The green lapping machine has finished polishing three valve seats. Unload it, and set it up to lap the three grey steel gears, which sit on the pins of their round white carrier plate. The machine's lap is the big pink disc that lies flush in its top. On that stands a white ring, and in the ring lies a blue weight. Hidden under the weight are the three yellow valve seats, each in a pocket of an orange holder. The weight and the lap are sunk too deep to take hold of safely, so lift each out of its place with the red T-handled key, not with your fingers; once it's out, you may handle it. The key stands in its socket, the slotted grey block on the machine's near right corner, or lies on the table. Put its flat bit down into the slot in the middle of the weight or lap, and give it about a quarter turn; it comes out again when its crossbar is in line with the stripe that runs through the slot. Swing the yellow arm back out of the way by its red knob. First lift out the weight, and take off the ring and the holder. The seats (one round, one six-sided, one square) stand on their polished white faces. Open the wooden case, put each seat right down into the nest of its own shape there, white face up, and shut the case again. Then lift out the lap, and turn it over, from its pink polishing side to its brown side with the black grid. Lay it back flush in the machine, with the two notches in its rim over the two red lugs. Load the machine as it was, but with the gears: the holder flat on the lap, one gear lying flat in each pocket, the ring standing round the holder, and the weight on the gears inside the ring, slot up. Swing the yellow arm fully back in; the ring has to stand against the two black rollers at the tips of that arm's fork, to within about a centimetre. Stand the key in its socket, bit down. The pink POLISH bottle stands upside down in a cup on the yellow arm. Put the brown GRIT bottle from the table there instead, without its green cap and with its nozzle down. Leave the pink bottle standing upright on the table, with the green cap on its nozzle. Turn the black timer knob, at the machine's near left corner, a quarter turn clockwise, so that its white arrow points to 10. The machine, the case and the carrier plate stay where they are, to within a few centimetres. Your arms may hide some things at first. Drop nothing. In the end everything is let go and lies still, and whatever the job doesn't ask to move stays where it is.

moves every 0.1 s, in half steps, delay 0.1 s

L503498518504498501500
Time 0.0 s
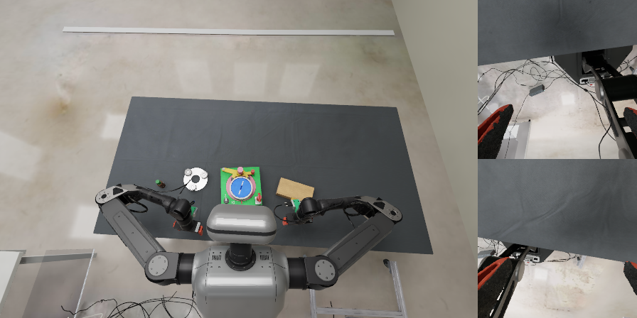C569 R566773271496599486599505509098 L444768261499595470598495480098

L513488567516496500500
L523468633531490500500
L531440685546486500500
L535408708554486499500
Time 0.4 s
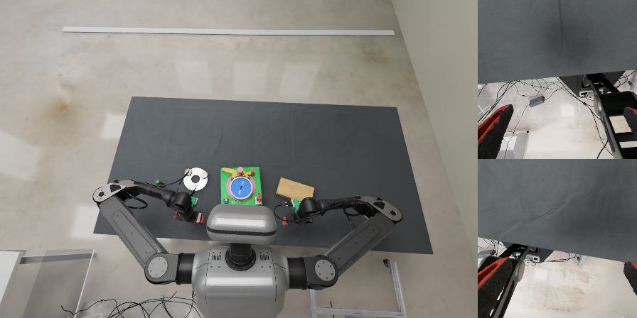C569 R566773271496599486599505509098 L446764277499599483599498483098

L534380704555486497500
L530366681551486496500
L524374639543488496500
L517412584526494497500
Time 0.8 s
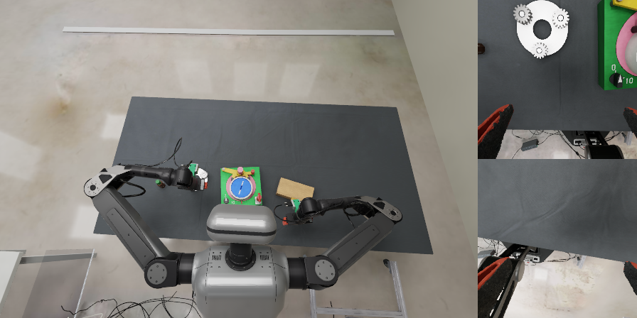C569 R566773271496599486599505509098 L451740316501598520600501494098

L510458537512498499500
L507490510
L505498503
L505498503
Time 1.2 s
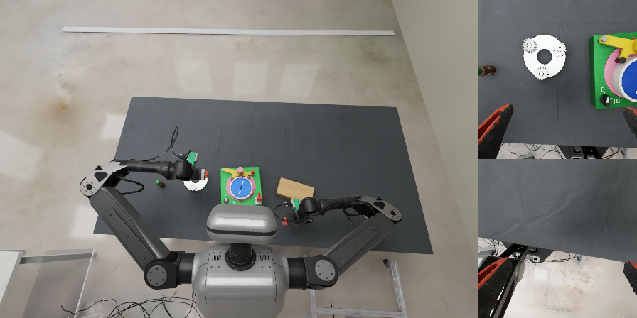C569 R566773271496599486599505509098 L452735321501597525600501494098

L503498503
L503498503
hold
R496494516504502499500
R489478557512504499500
R476452608522508496500
R462418652532510495500
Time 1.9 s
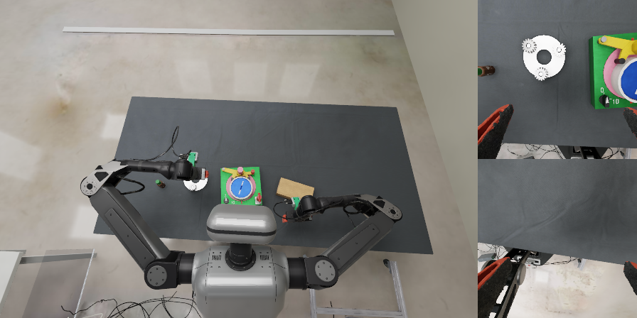C569 R564769280497600491600503505098 L452735321501597526600501494098

R450384672540510495500
R443360668543510496500
R442352643541508497500
R449364608534506497500
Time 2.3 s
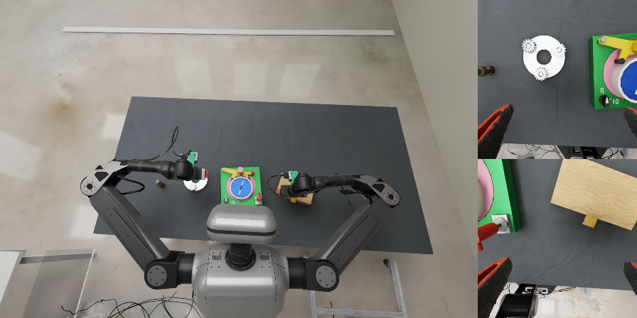C569 R557751306500599511600501497098 L453735321501597526600501494098

R464404564524504497500
R481450528512500499500
R493484506
hold
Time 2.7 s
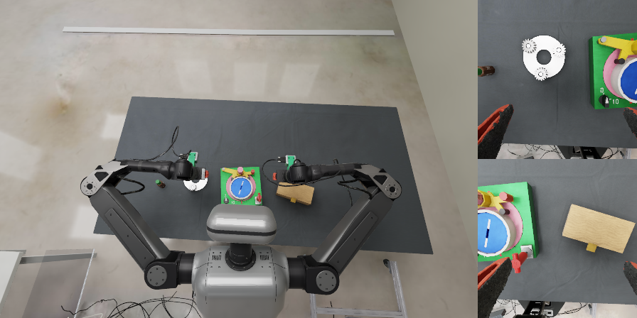C569 R551736317501597525600501494098 L453735321501597526600501494098

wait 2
L502502501499502498500
L509504504498506499500
L517508508498512499500
L527514509495518497500
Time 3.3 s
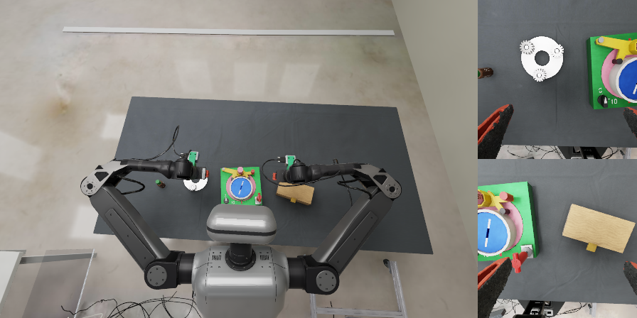C569 R551736317501597525600500495098 L454735322502597525600500492098

L537520513495524497500
L544524517495528495500
L552530521494534493500
L558532523496536493500
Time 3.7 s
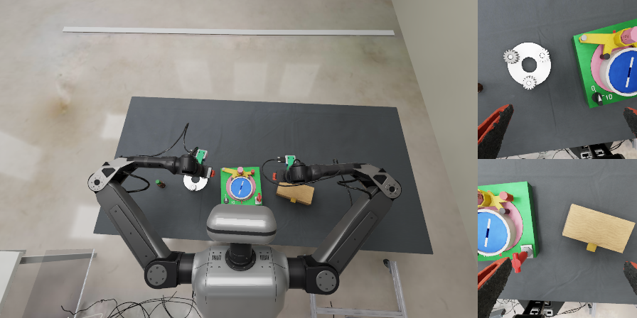C569 R551736317501597525600500495098 L462739326511597521595496470098

L562536522496538493500
L569540522497542490500
L573542523499544490500
L575544523501544489500
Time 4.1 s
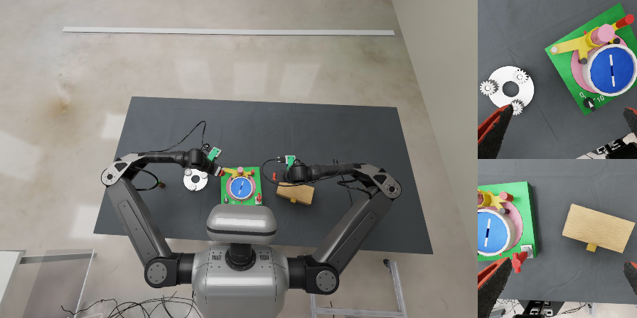C569 R551736317501597525600500495098 L473745331521597516584491447098

L579546522503544487500
L578548520503544487500
L578550518505544488500
L577548516509544487500
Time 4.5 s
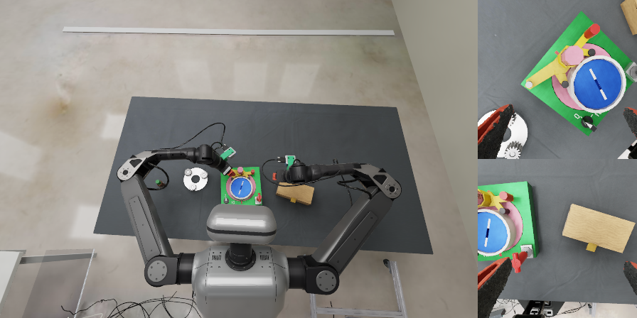C569 R551736317501597525600500495098 L490754337535593509559486420098

L577548514508542485500
L574548513510538485500
L570548512511536487500
L566546504511534489500
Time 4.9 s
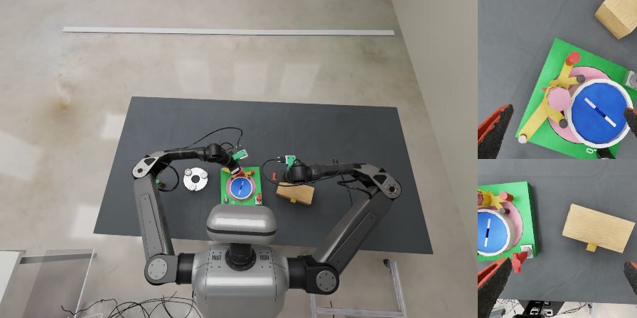C569 R551736317501597525600500495098 L504763340546589506532489406098

L562540506511530489500
L555536503511526489500
L547534504512522490500
L539530499510520493500
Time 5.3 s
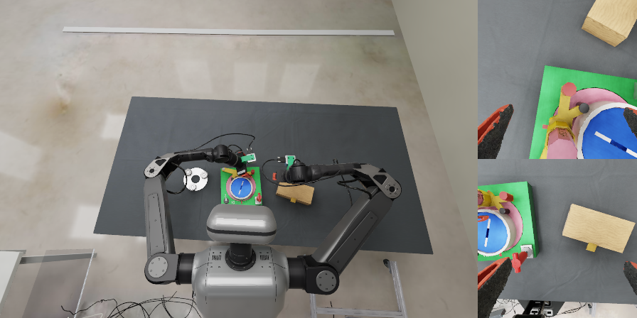C569 R551736317501597525600500495098 L515770342554584504513497401098

L533524499507516494500
L525516499505512495500
L514510498503506497500
L505506496
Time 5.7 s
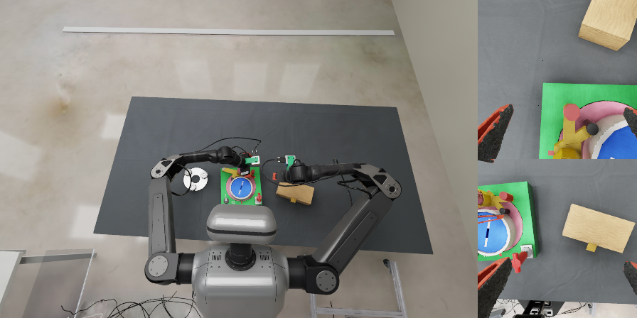C569 R551736317501597525600500495098 L520774342557582503504501400098

hold
hold
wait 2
L499504498500500500495
L499508496500500500495
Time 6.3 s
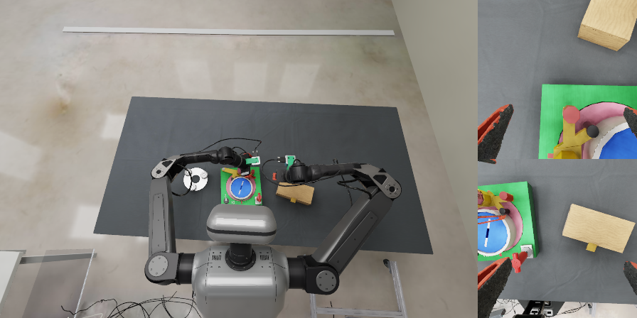C569 R551736317501597525600500495098 L520774342557582503504501400096

L498512494498500501490
L496512495498500501490
L497510497500500500490
L495510497500498500490
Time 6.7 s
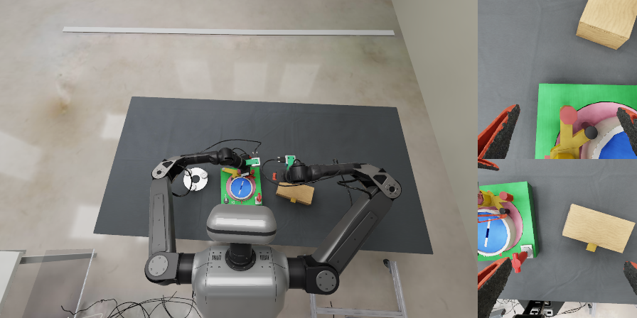C569 R551736317501597525600500495098 L520776341557582503504501400083

L495512497500498500490
L497512497500500500490
L498518499500500500490
L498526501500500500490
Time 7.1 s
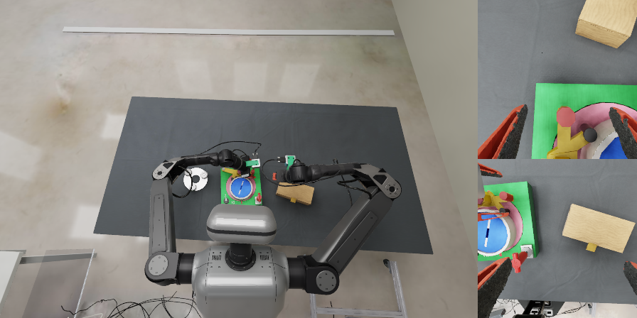C569 R551736317501597525600500495098 L520778341557582503504501400070

L499532502500500500490
L497524503500500500490
L501512502500500500490
L501508502500500500490
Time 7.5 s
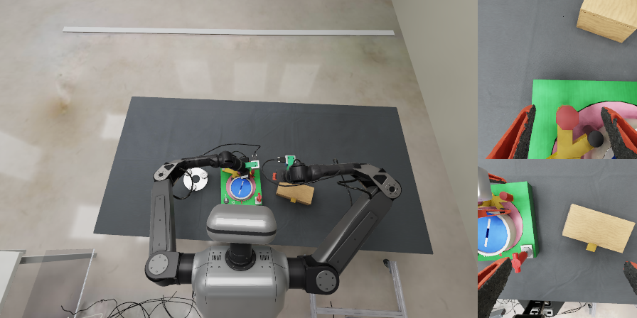C569 R551736317501597525600500495098 L520783341557582503504500400056

L501504502500500500490
L498504501500500500490
L499500502500500500490
L499500502500500500490
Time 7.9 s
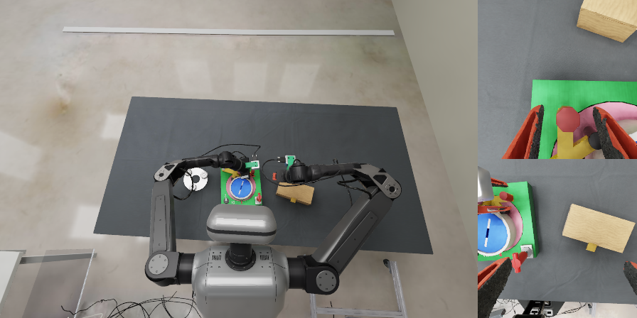C569 R551736317501597525600500495098 L520784341557582503504500400040

L499500502501498502490
L500500500501498502490
L500500500500500500490
L499500498500502500490
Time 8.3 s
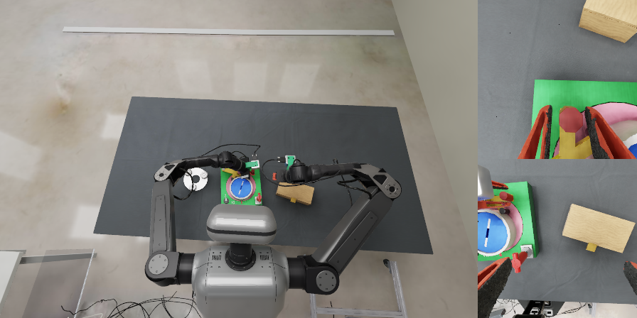C569 R551736317501597525600500495098 L520784341557582503504501400025

L498500501500500500490
L500500500500498500490
L498500501500498500491
L500500500500500500495
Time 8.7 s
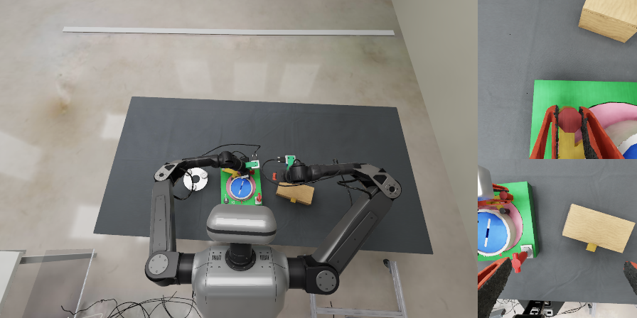C569 R551736317501597525600500495098 L520784341557582503504501400018

L499500498500500500495
L499498513500492500495
L501498525500484500505
L501498533500480500500
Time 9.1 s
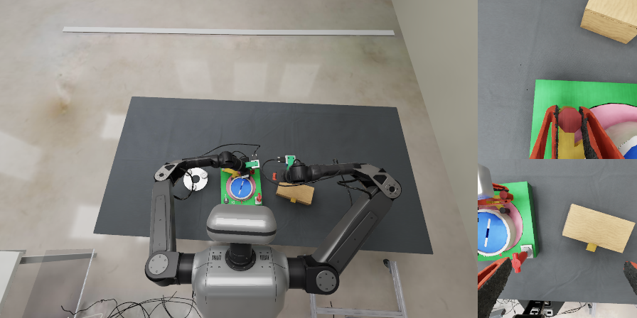C569 R551736317501597525600500495098 L520784342557582505508500400018

L501498525500486500500
L499500525501484502500
L497500532501480502500
L495500535502478499500
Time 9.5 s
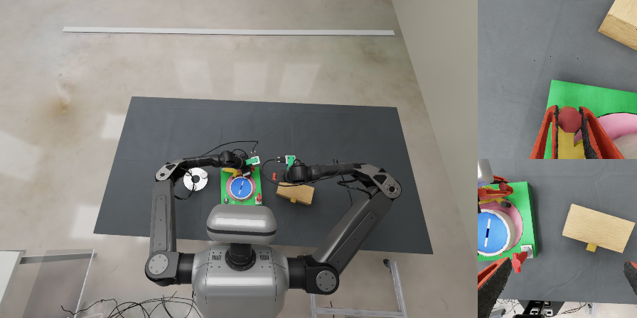C569 R551736317501597525600500495098 L520784347556582512521500402018

L496500524502486499500
L494500524501486502500
L492500531501482502500
L491500536501478502500
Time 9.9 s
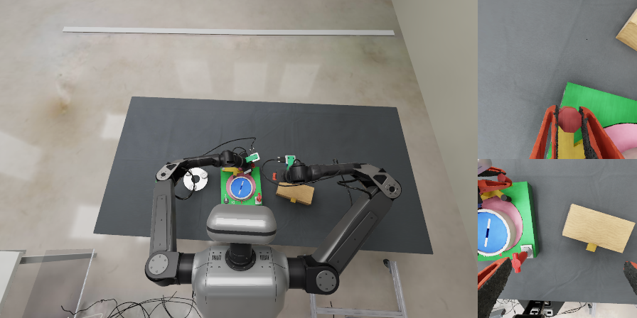C569 R551736317501597525600500495098 L520784351555582517531500405018

L492500525501486502500
L491500525501486502500
L488500532501480502500
L487500537502476501500
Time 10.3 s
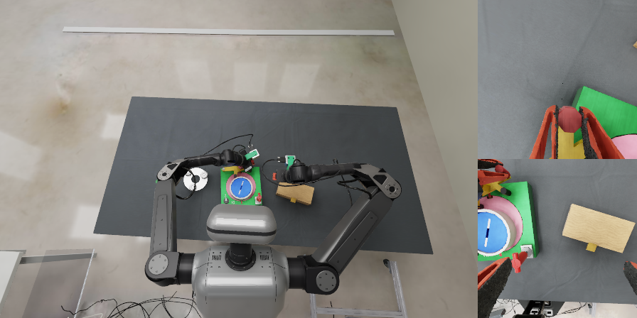C569 R551736317501597525600500495098 L519784356552582524543500410018

L490500524502486501500
L489500522501488502500
L483500530501482502500
L481500536501476502500
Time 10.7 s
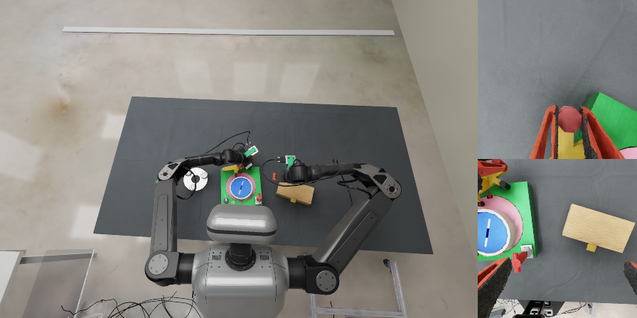C569 R551736317501597525600500495098 L518784360549582529551500414018

L486500525501484502500
L486500523501486502500
L481500528501480502500
L478500533501476502500
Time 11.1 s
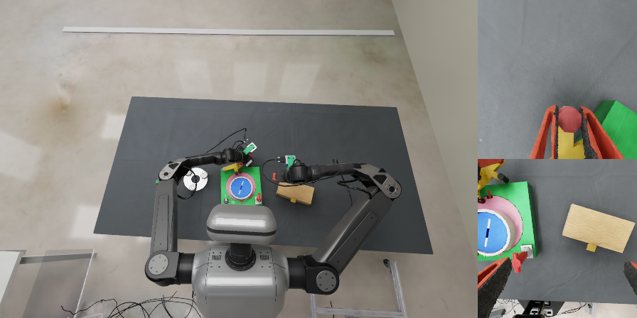C569 R551736317501597525600500495098 L516784365545582536562500422018

L485498521501486502500
L483498521501486502500
L478498527501480502500
L476498532501476502500
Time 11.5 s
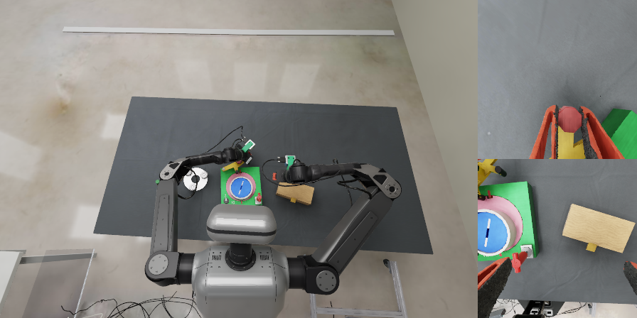C569 R551736317501597525600500495098 L513784369541582541571500429018

L481498522501486502500
L481498520501486502500
L474498526501480502500
L471498529501476502500
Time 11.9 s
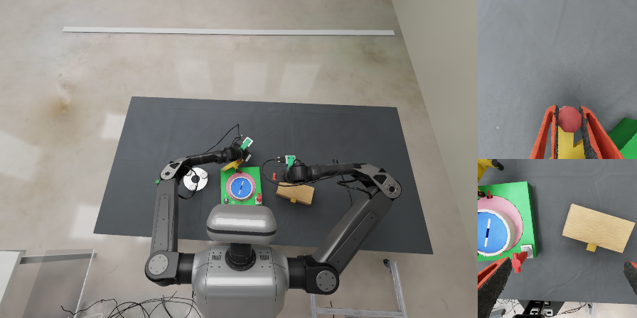C569 R551736317501597525600500495098 L511784371537582544577500436018

L477498521501484502500
L476498519501484502500
L469498523501480502500
L466498526499476502500
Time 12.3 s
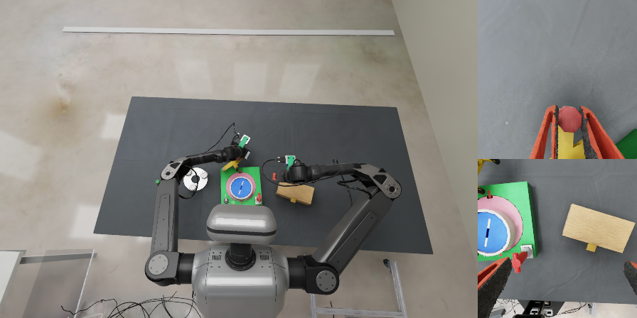C569 R551736317501597525600500495098 L508784375532581549584500445018

L474498518499484502500
L477498515499488504500
L477498513501488504500
L480498512501490504500
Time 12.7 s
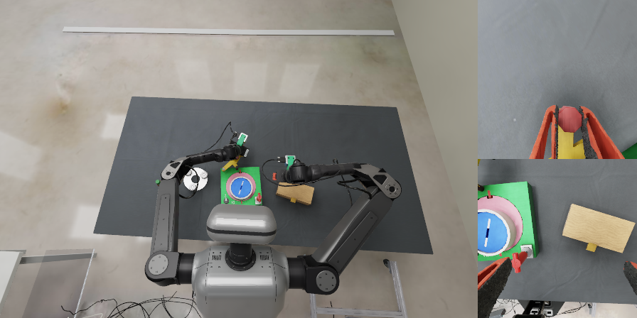C569 R551736317501597525600500495098 L505784378527582551589499454018

L485498506
L487498506499496502515
L487498506501498502515
L491498505501498502510
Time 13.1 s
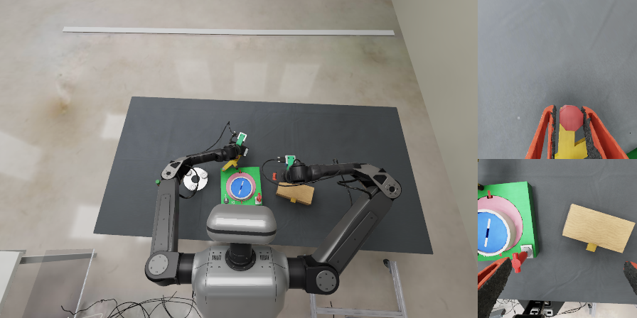C569 R551736317501597525600500495098 L504783378526582551590500456031

L491500505
L495500504
L497498503
hold
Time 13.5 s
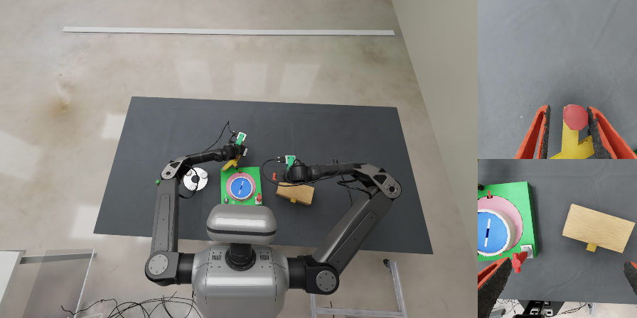C569 R551736317501597525600500495098 L503783378525582552590501456032

L498488501
L498476501
L498468499
L498472499
L498474499498500501508
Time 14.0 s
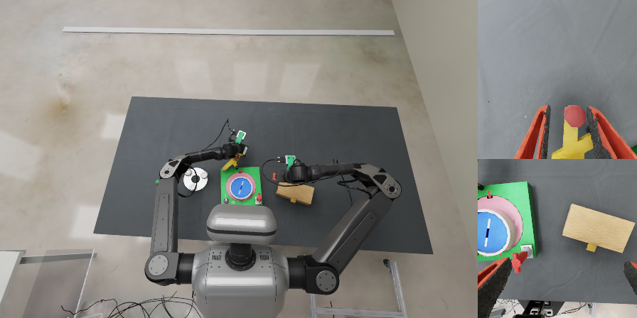C569 R551736317501597525600500495098 L503778379524582552590501456032

L499472498498500501508
L502468499
L501468498
L501478496
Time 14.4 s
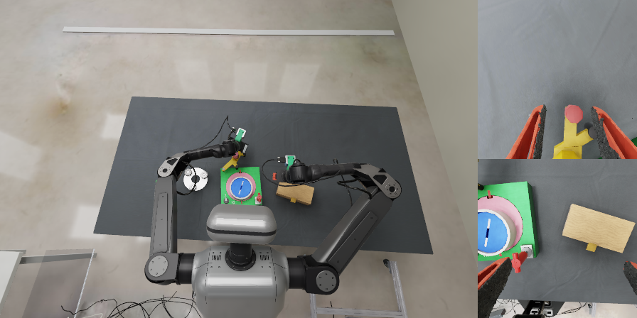C569 R551736317501597525600500495098 L503773379524582552590501456040

L499490498
hold
L499502496
L499502496
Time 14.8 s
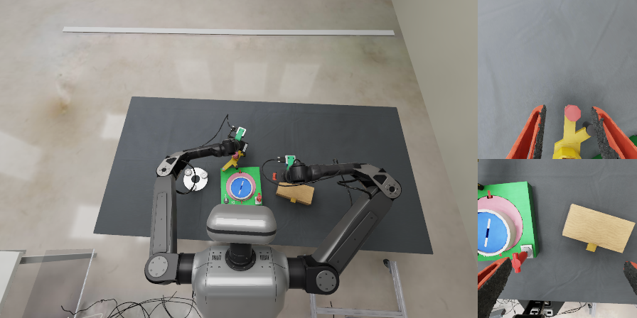C569 R551736317501597525600500495098 L503771379524582552590501456040

L501502496
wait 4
R500500500500496500500
R498502501499492498500
R498504499499488496500
R496506499497484497500
R494508500496480495500
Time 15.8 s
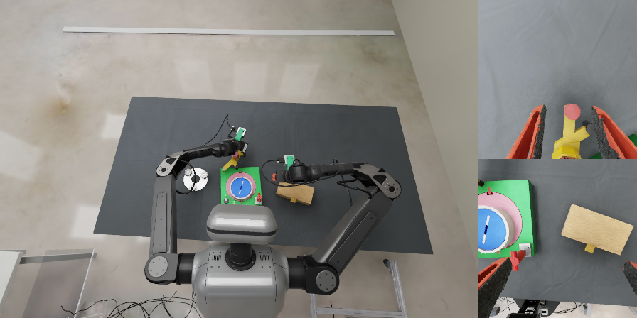C569 R551736317501597524600498502098 L503771378524582552590501456040

R493510498496478495500
R491512496494474493500
R491514496494470493500
R490514494494466493500
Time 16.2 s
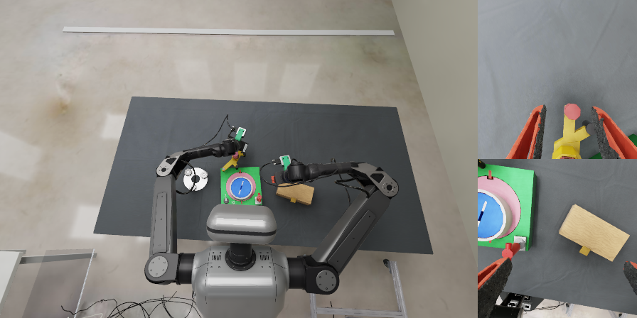C569 R550737317501597522598495518098 L503771378524582552590501456040

R488516495494464493500
R488516495492462492500
R488518493492460492500
R486518494492458492500
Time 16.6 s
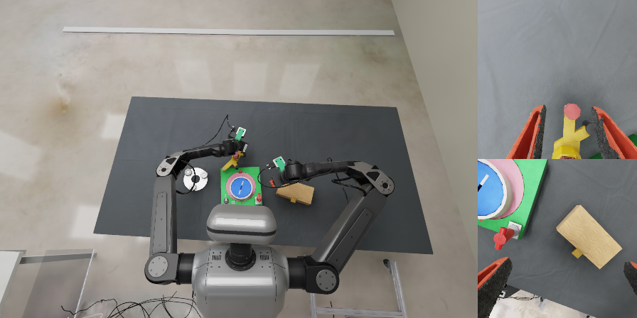C569 R548740316502598518588490547098 L503771378524582552590501456040

R486520494492456492500
R483520492492454494500
R483522492492450494500
R483522492490448493500
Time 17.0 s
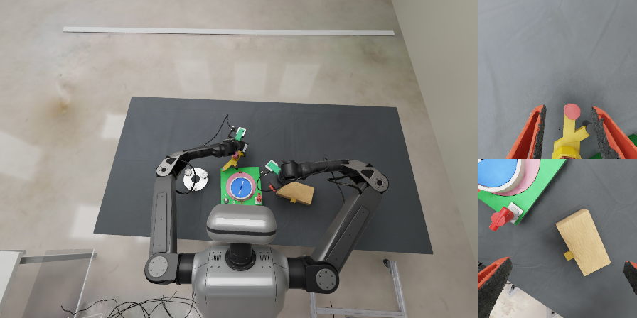C569 R546743315502599515567488574098 L503771378524582552590501456040

R483522492490450493500
R481522491490448494500
R481522491491446496500
R481524491491446496500
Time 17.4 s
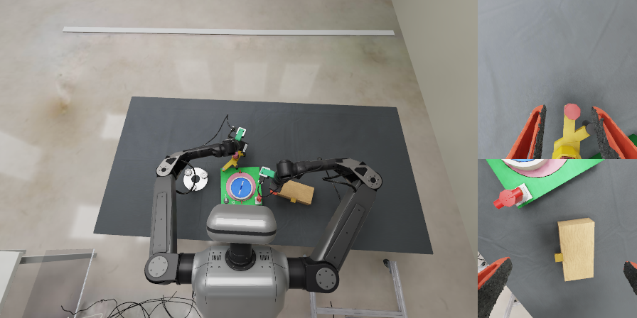C569 R544747314502600509534490594098 L503771378524582552590501456040

R480524489489446497500
R480524489489444497500
R478522489489444497500
R478524488489446499500
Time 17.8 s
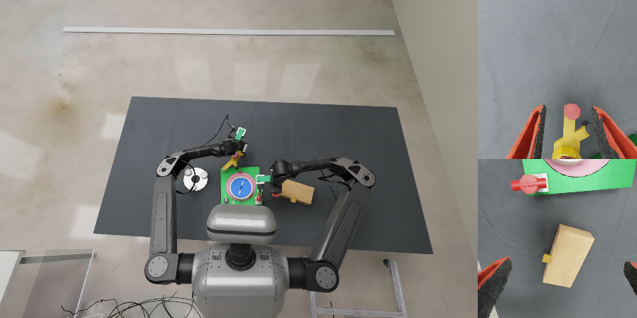C569 R541750313502600504494496600098 L503771378524582552590501456040

R478524488490446501500
R480524487490444501500
R478522488490446501500
R476522488490446503500
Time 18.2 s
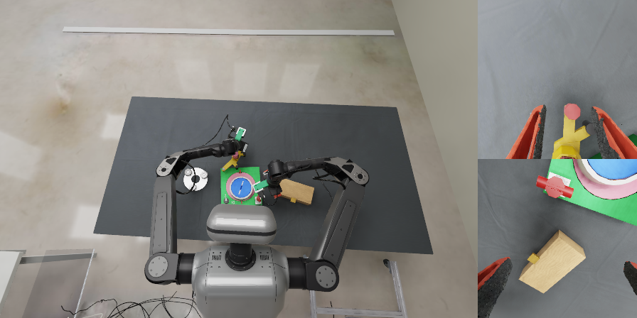C569 R537754312503600499456502590098 L503771378524582552590501456040

R476522488490448503500
R478522488490450503500
R477520486490450503500
R479520485491452505500
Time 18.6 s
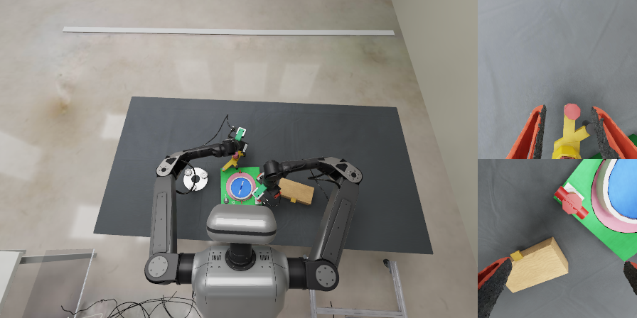C569 R534757310502600495429505570098 L503771378524582552590501456040

R479520485491454505500
R480518487493456504500
R480518487493458504500
R482516486493460506500
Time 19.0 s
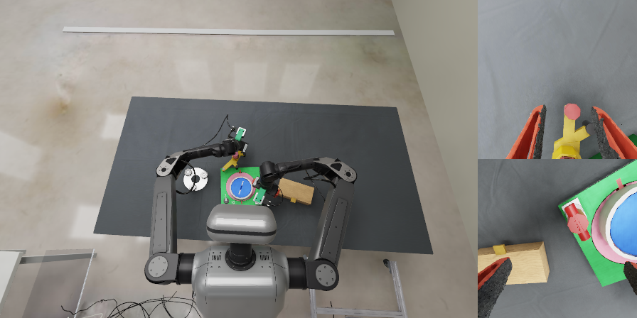C569 R530761308502600490409506540098 L503771378524582552590501456040

R482516486491462507500
R484514488493466504500
R484514488493470504500
R484512488493472506500
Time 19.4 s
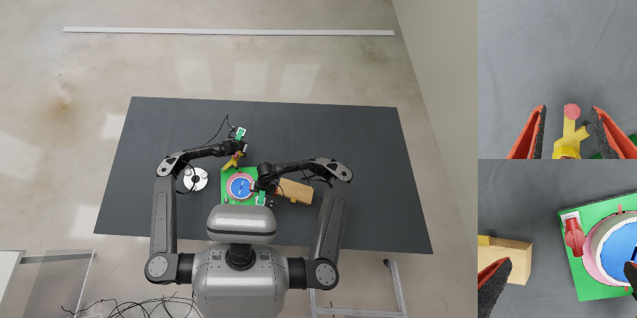C569 R527763307502599487401504516098 L503771378524582552590501456040

R487510489495474505500
R489510491495478504500
R490508493497482503500
R492508494497486503500
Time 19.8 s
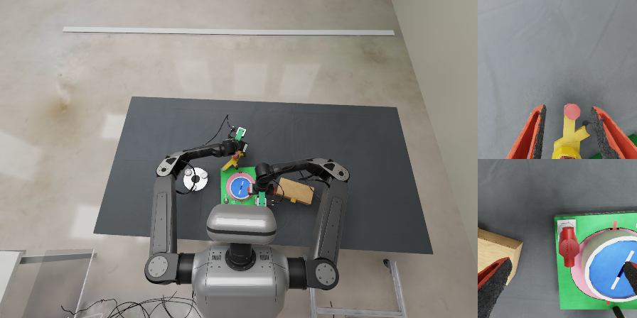C569 R525764305502599484400502500098 L503771378524582552590501456040

R495506495497490503500
R495504497498494501500
R497502497
R497502497
